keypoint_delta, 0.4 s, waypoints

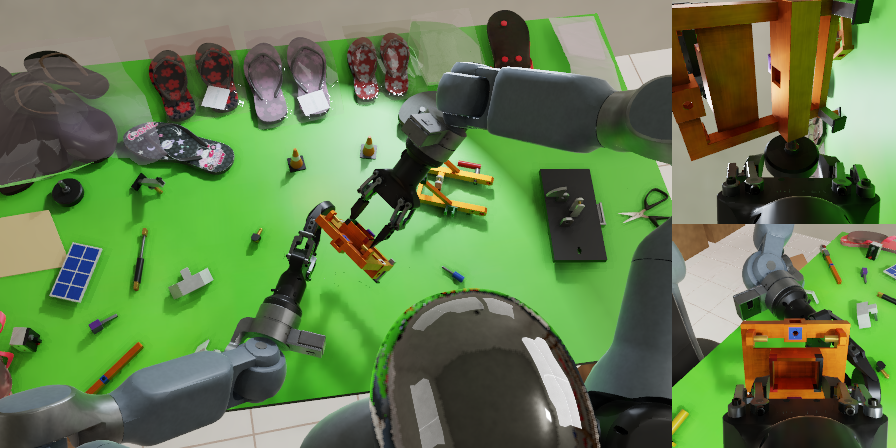R 44 1042 494, -53 71 -46, -65 0 76, 54. L -31 1093 550, 33 0 95, 0 100 0, 60. Camera 1206, 0 90 44, 100 0 0

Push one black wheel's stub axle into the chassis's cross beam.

R500499500475500530528501469 L509499490501461499500544500
